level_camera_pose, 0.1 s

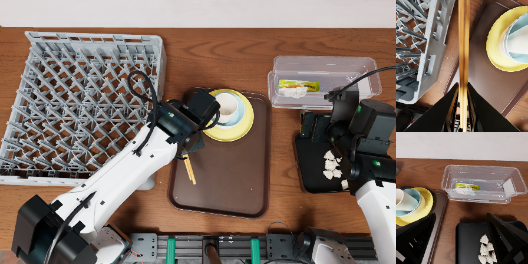R 314 609 266, -2 66 75, 100 0 2, 90. L -47 653 202, -6 97 22, 96 -1 29, 13. Camera 791, 0 94 34, 100 1 0
R579652316498566575600500502090 L488663301494597522596499529013

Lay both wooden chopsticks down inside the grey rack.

L481662304495598519598501519000
